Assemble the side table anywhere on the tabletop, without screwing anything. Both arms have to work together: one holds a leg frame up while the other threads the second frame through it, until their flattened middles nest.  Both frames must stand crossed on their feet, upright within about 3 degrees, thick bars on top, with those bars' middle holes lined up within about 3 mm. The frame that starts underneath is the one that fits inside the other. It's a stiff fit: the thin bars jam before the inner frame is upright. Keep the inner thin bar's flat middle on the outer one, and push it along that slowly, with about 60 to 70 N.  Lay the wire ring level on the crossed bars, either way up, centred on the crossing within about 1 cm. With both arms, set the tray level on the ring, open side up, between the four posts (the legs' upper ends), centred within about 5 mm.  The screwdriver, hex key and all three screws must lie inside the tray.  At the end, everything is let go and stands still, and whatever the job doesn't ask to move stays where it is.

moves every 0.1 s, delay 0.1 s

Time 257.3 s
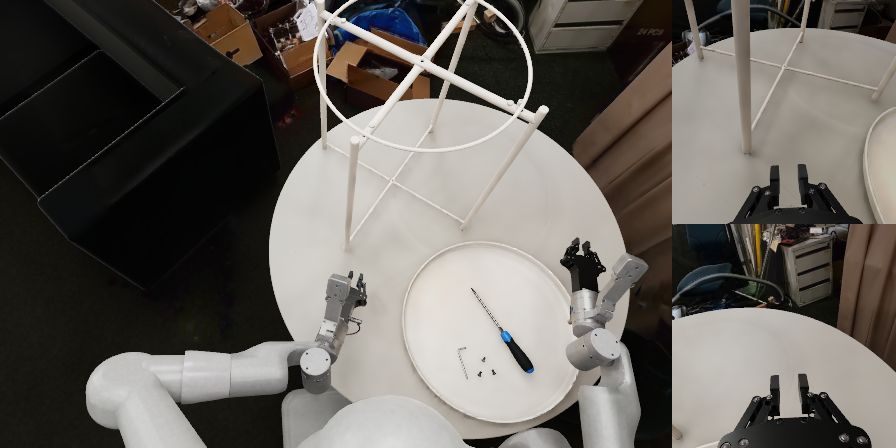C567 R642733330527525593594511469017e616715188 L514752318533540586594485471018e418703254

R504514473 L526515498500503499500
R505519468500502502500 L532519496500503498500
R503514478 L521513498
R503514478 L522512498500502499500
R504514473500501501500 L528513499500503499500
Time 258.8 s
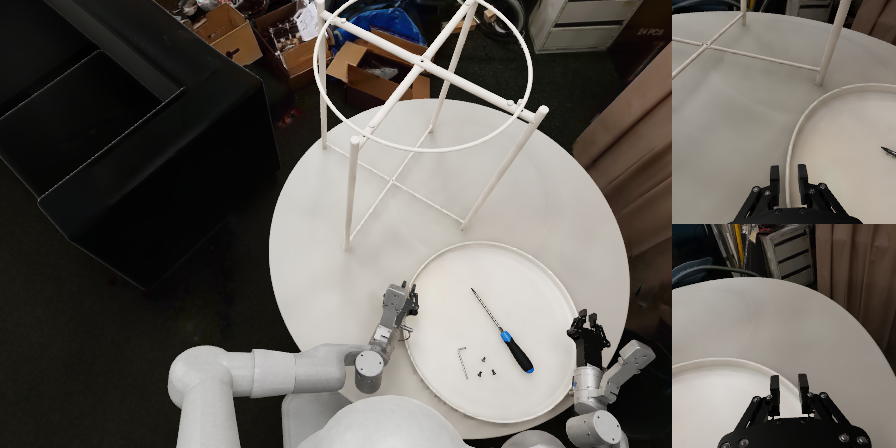C567 R649754293533525591591517462017e598706165 L548768316543537582590481461018e444719258

R501515478
R501516474
R503521470499501502500 Le498503496
R502515478 Le499504496
R500512483
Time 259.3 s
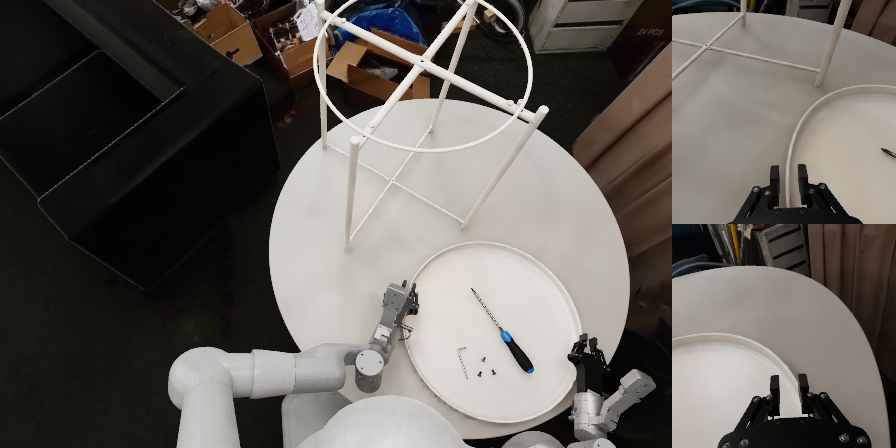C567 R650761281533526591590518461017e593703161 L548768317543537582590481461018e444719257

R499511485
R500511487
R500508489e503494498
R499506491e505493498
R499506493
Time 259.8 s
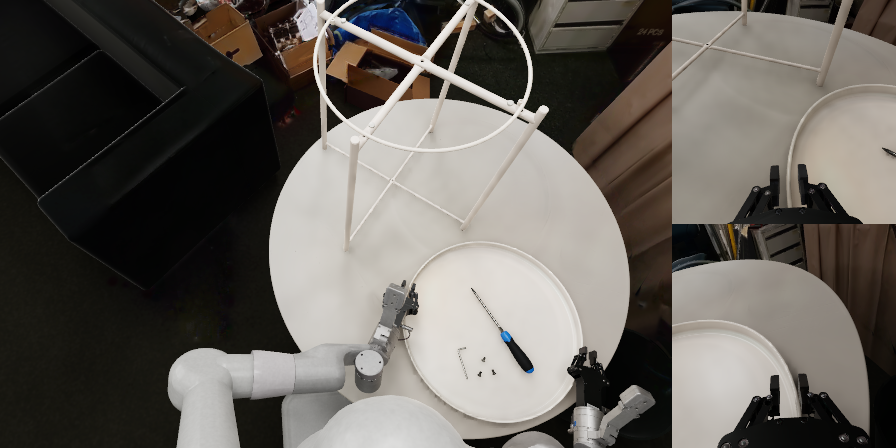C567 R651766275534526590590519461017e592702160 L548768317543537582590481461018e444719257

R499505495
R499504495
R499504495
R499504494
R499504496
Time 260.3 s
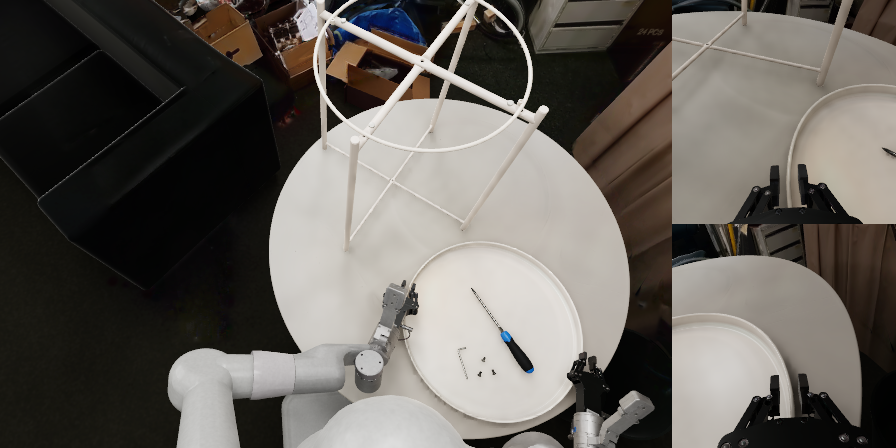C567 R651767272534526590590518461017e593701160 L548768317543537582590481461018e444719257

R499503498e504496499
Re505496499
hold
hold
hold
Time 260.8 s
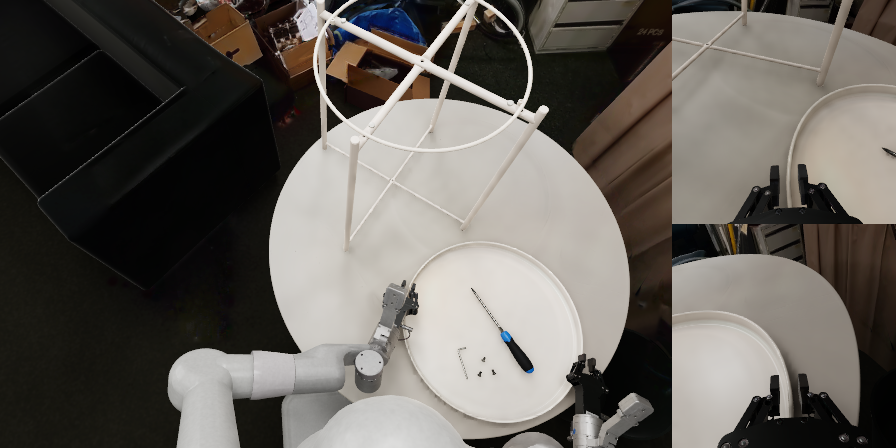C567 R651768271534526590590519461017e594700159 L548768317543537582590481461018e444720257

hold
R500504500498501501500 L501504500501500499500
R500508501497500501500 L503508501
R498508503497499501500 L503511499
R499508503497499501500 L503508498
R499506503 L502507498501500500500
R499503502 L502504499
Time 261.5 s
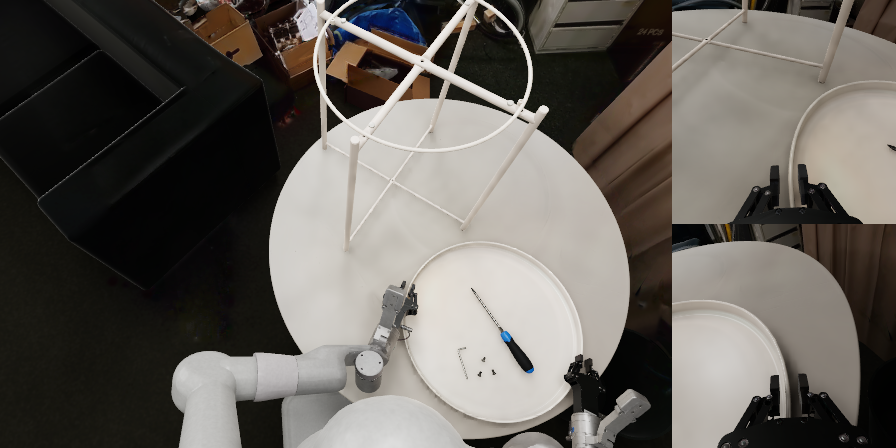C567 R651772271533531589590518460017e595700160 L548772317543535583590481461018e446721256

R498503502499499501500 L502504498
R499504502498499501500 L503504498
R499505502 L503506498
R499505501498500501500 L502505498
R499503501499500501483 L502503499500500499482
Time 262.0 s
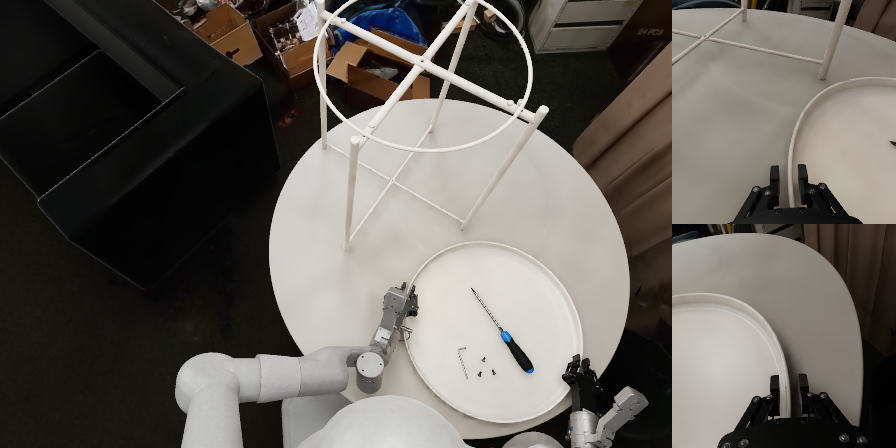C567 R650774272532534588590519460017e596700160 L548774317543535583590482461018e447722255

R499500502500499500483 L502501499500500499482e500503496
R499500501500499500492 L501500499500500500491
R500500501500500500495
R500500501500500500495
R500500501500500500495
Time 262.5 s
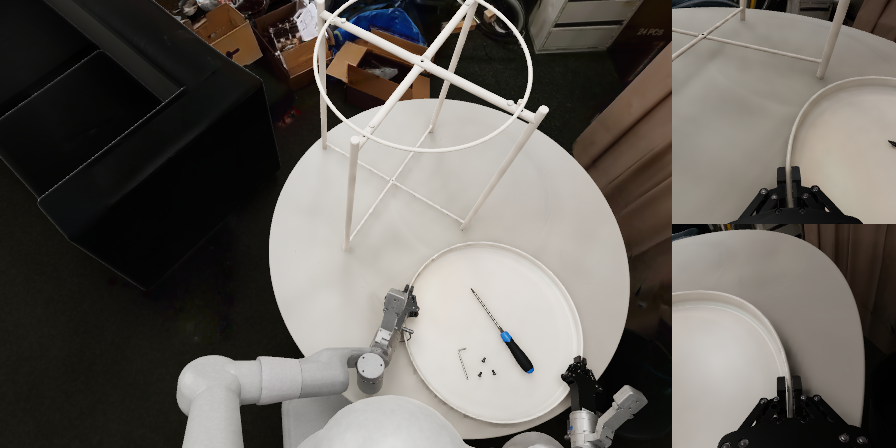C567 R650775272532535588590519460006e596700160 L549774317543535583590481461005e447723254

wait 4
R498491500 L498491500
R496481500 L496481500
R485477499 L487476501
R476478499 L477477502
R467487499 L469486502
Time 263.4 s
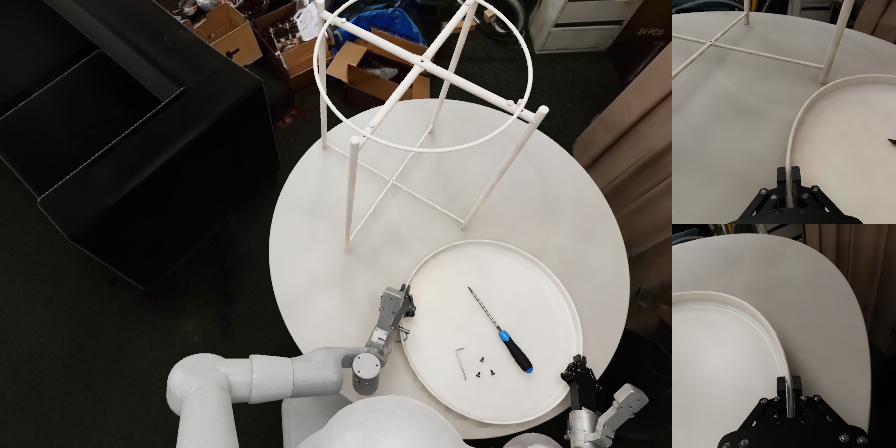C567 R646769272532535588590519460006e594697158 L545769316543536583590481461005e442720255

R464493500 L466492503
R474496500 L475495503
R474496500 L475494503
R469495500e495491495 L470494502e471492487
R474496500e501490497 L474495502e477494488
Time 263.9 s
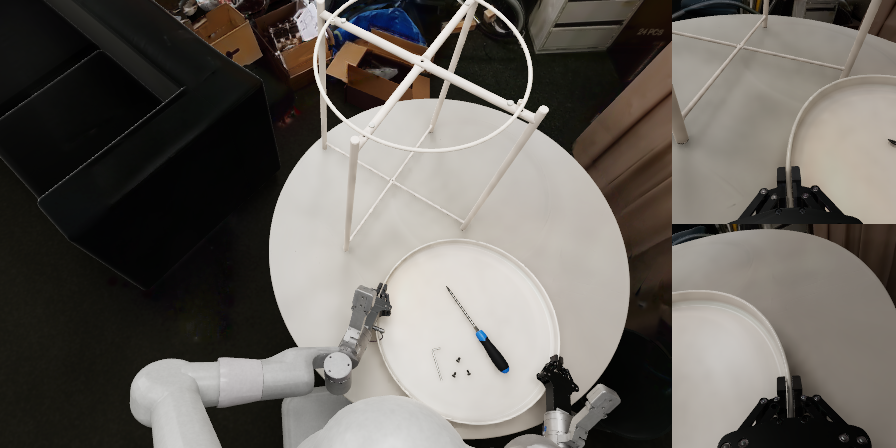C567 R630767272532536588590518460006e588694155 L529767316543536583590481461005e428715252

R475496501 L474496499
R471496501501498500496 L469496497501499499496
R476496501e503493498 L475496498
R479495503501498500496e509493500 L476496496501497499496
R476494506501496499496 L470495493501496499496
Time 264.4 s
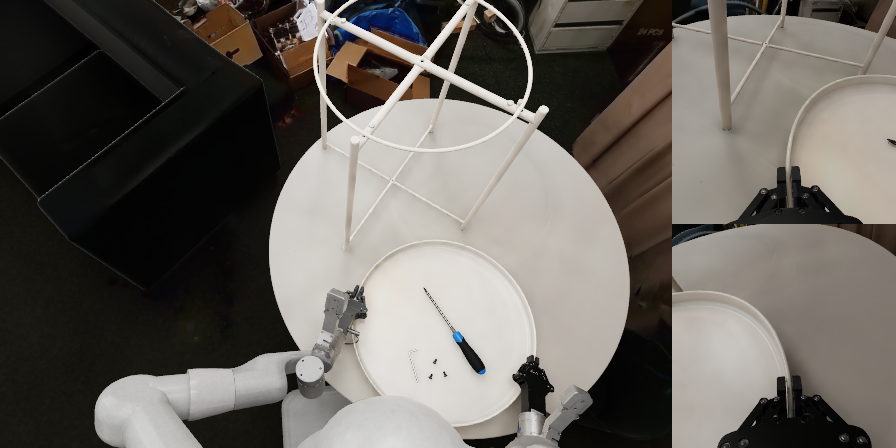C567 R617767272530536588590519462006e587691154 L515767314542536583591481462005e417711245

R480496505501496500496 L475496494500496500496
R481495507501496500496 L476496492500496500496
R478494510501495500495e512499503 L471496490501494499496
R482495509501496500495e514498503 L476497492500495499496e487497482
R481494510501495500496 L476497491500495500496e487496482
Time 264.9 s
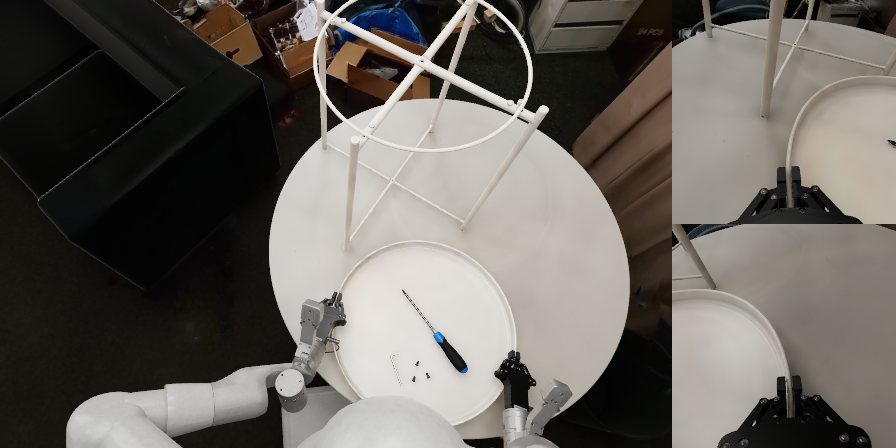C567 R606767275523536590593519469006e590690154 L501766309535536587593481470005e409707238

R477493512501494500496 L470495489501494499496
R482493510502495500496 L476496491501495499496
R483492511502494500496 L477494489500494500496
R481490513501493500496 L474493487500493500496
R483490512501494500496 L477494488500494499496
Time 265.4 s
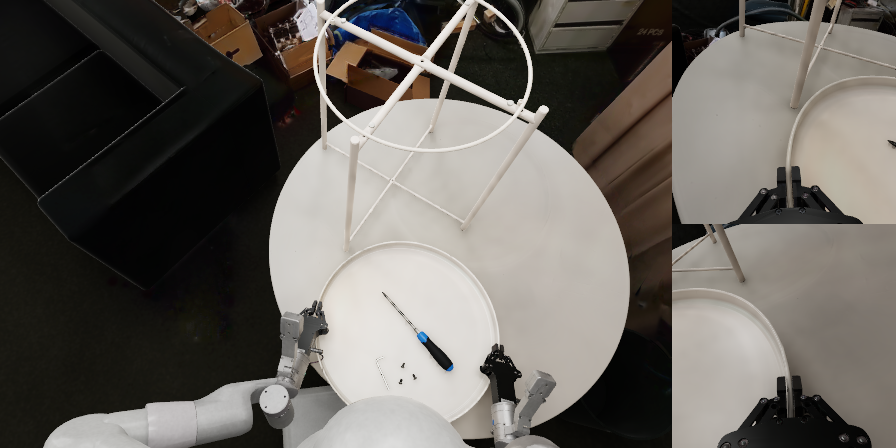C567 R596765279514536592596519478006e593691155 L489764303527535590596481479005e403705230

R486490510502495500496 L482494490501495499496
R488491510502495500496 L484494491501495500496
R489492509501496500496 L486495492500495500496
R491492508501497500496 L489496493500496499496
R493492507502497500496 L491496495500497499496
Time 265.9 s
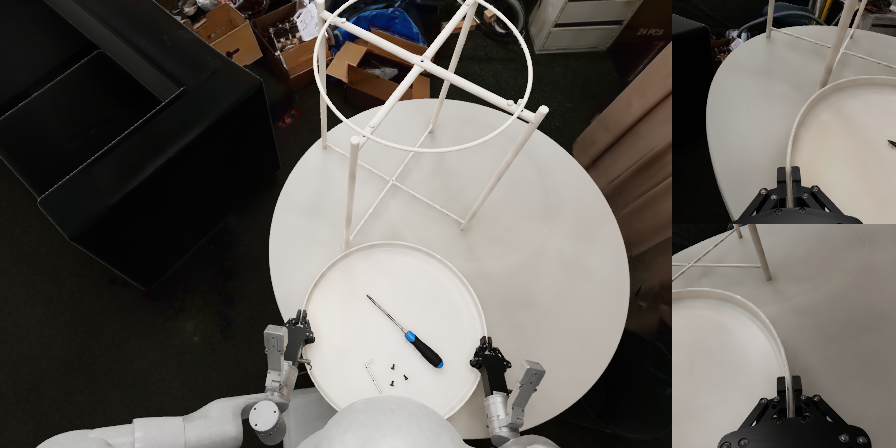C567 R589763283506537593597519486006e596692157 L480762298519535592597481487005e400702225

R496493506 L495497497
R497494505 L495497498501498500496
R496494505501499500496 L495497497e499501492
R496494505501498500496 L495498497500498499496e498501491
R497493505 L495497498
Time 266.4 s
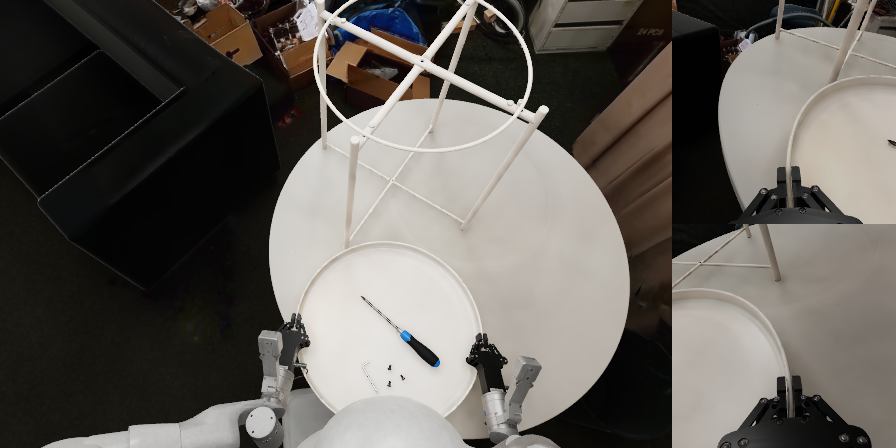C567 R587762284503536593598519489006e597692157 L478761296516536592598481490005e399701222

R497493505 L495496498501498500496
R497494505502499500496 L496496499
R499495504 L498498500
R500495503 L499498501
R500496502 L500498501
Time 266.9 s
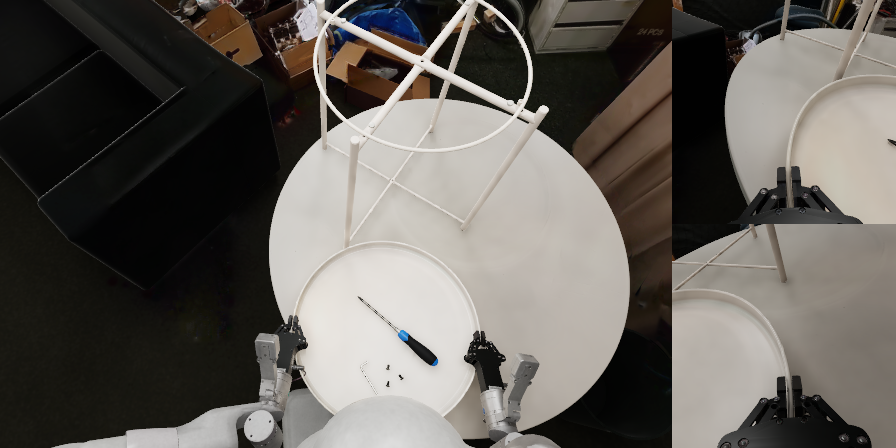C567 R586761285501536593598519491006e598693158 L476760295515535592598482492005e398701220

R500496502 L500498501
R500496502 L500498501
R500496502 L500498501
R500496502
R500497501
R501498501
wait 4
R496498503500498500496 L495499497500498500496
R492497506500497500496 L491498494500496500496
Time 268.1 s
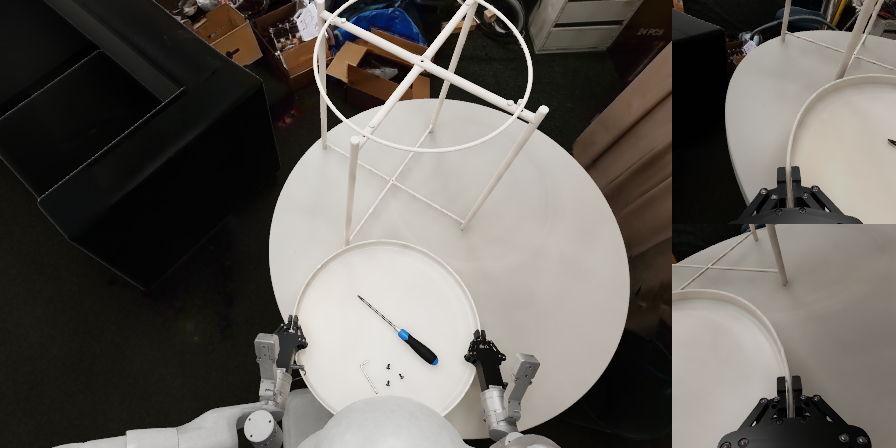C567 R586760286501535594598519492006e598693158 L476760295514535593598481492005e398700220

R490497507500496500496 L488497492499496500496
R489497507500496500496 L488497491499496500496
R489497507499495500496 L488497490500496500496
R489497507499495500496 L489498490500496500496
R489497508500496500496 L489498491500496500496e498500485
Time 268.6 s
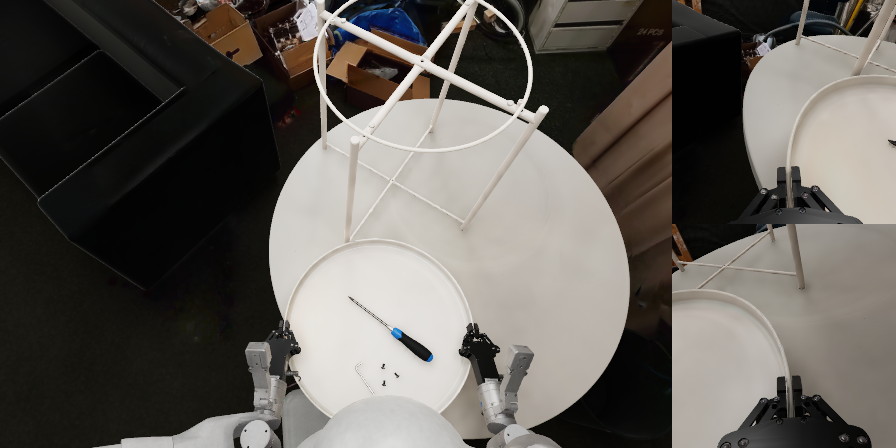C567 R581758290494535594598519499006e600695160 L471758291508535594598481499005e397699217

R489497508500496500495 L489498491499496500496e498500484
R488498507500495500495 L489498490499495500496
R488498507500495500496 L489498490500496500496
R493500504 L493499494
R493500503 L493499495499498501496
